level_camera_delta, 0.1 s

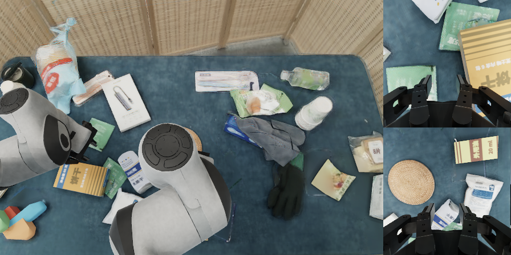R -46 667 113, -7 100 4, -19 3 -98, 40. L -307 810 221, 13 99 -4, -40 1 -92, 40. Camera 858, 2 94 35, 100 -2 0

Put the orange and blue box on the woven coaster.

R458523497497505503500 L491475488498500500501
